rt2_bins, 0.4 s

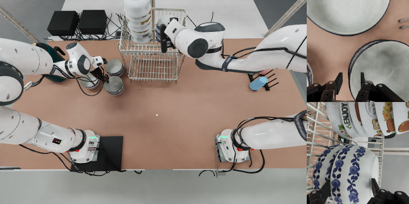R 579 -75 432, 86 19 -47, 46 9 88, 76. L 448 415 99, -5 -16 -99, -33 -93 17, 38. Camera -55 18 936, 36 1 -93, -1 -100 -2

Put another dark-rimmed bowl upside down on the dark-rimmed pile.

0 129 128 128 128 128 127 0 127 127 128 128 128 128 254
